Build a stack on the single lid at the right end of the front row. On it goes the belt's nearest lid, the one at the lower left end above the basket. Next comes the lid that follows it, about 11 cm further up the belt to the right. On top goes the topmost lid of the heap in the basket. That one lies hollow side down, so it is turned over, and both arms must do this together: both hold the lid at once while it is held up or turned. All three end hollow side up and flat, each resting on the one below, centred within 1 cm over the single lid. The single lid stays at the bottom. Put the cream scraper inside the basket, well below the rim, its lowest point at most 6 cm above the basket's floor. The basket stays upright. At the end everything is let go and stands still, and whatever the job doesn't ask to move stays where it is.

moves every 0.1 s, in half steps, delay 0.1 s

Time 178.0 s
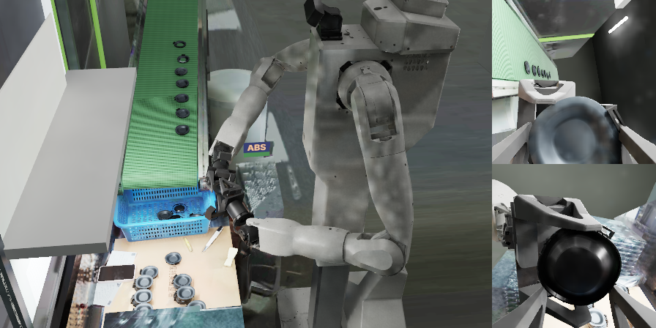C535 R478777605503503400402479496053e528730744 L477770609450474583519404481065e603766521 E494561

L500496500500500500495
L500496500500500500495
L500496500500500500495
L500496502502500500505
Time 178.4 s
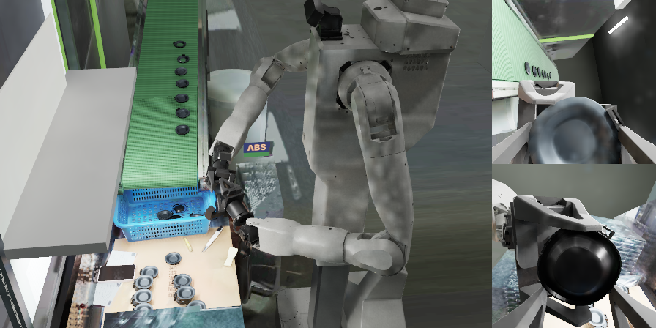C535 R478777605503503400402479496053e528730744 L477770608450473582519404480065e603766521 E494561

L500496500
L500496500
L500496500
hold
hold
hold
L500496502
hold
hold
hold
L500496500
L500496500
hold
hold
L500496500
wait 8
L500496500500500500514
L500496500500500500509
R498494500 L500498502498500502505
R496494500
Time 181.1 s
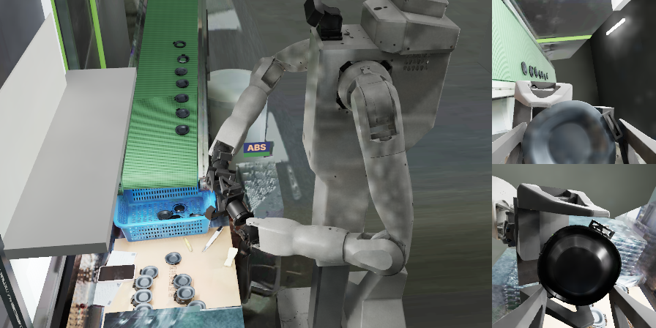C535 R478777605504504400403478495053e528730744 L477769609450472582519404479075e603766521 E494561

R498496500
R500496500
R500496500 L500502494
R498496500 L502502490
